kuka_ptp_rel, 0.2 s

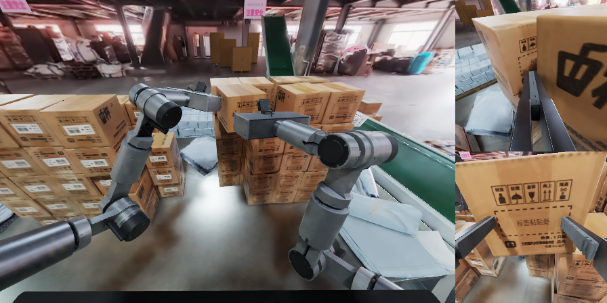R joints 152 -121 -95 -106 -14 92 -3, 607 -64 563, 93 30 -20, 29 -95 -8, 76. L joints -146 -111 124 -93 4 79 -17, 739 49 566, 86 -42 -29, -45 -89 -4, 0. Torso joints 651. Base. Head 0 36. Camera 141 -1 754, 81 0 -58, 0 -100 0

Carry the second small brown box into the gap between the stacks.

R: PTP_REL {A1 -0.03, A2 0.19, A3 -1.20, A4 0.38, A5 0.49, A6 -0.12, A7 0.97}
R: GRIP(76.5)
L: PTP_REL {A1 0.83, A2 0.34, A3 -0.23, A4 -2.25, A5 0.52, A6 1.62, A7 0.43}
